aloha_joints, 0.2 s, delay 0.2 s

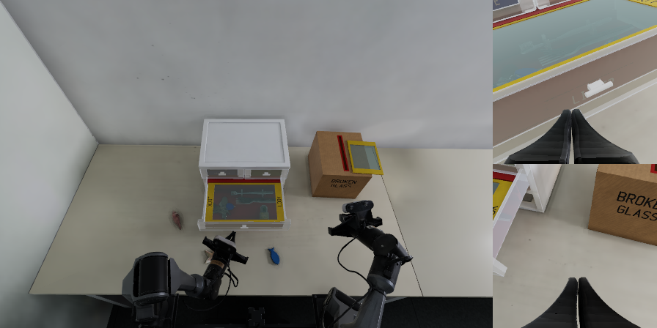R joints -33 51 -43 37 59 -57, 241 -313 260, 68 15 -71, 21 -98 -1, 0. L joints -79 100 -22 -66 -61 26, 228 49 119, 88 -31 -37, -38 -91 -14, 0. Camera -100 12 1055, 57 -1 -82, 1 -100 2
[-1.379, 1.748, -0.384, -1.155, -1.069, 0.458, 0.00, -0.570, 0.883, -0.755, 0.645, 1.028, -0.997, 0.00]

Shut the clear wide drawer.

[-1.235, 1.839, -0.537, -1.164, -1.018, 0.377, 0.00, -0.570, 0.883, -0.755, 0.645, 1.028, -0.997, 0.00]
